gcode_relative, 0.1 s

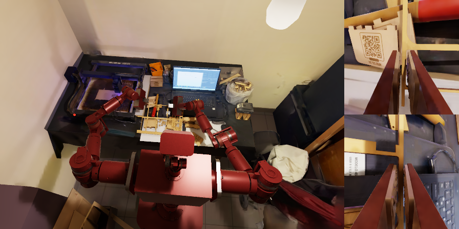R 626 54 66, 47 45 -76, 85 -1 53, 5. L 629 249 74, 29 -34 -89, -95 0 -31, 5. Camera -192 6 1268, 53 3 -85, 8 -100 2

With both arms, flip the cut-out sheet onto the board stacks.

T1 G91 G1 X-0.1 Y-0.2 Z-2.6 A0.0 B0.0 C0.0 S1.9
T2 G91 G1 X1.0 Y0.2 Z-2.4 A0.0 B0.0 C0.0 S3.1
